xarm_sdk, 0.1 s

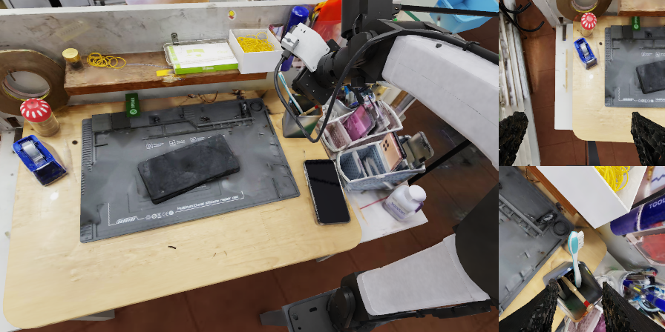R 427 -277 175, 61 5 -79, 57 -73 38, 41. L 274 285 327, 50 2 -87, -1 -100 -2, 94. Camera 53 2 565, 45 -25 -86, -27 -95 13
right.set_servo_cartesian([427.4, -276.7, 174.9, 154.2, -28.1, 50.7])
right.set_gripper_position(368)
left.set_servo_cartesian([274.1, 285.0, 327.3, -178.6, -29.9, -1.1])
left.set_gripper_position(850)

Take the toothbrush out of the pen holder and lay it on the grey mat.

right.set_servo_cartesian([452.4, -269.0, 153.1, 152.1, -29.0, 55.7])
right.set_gripper_position(358)
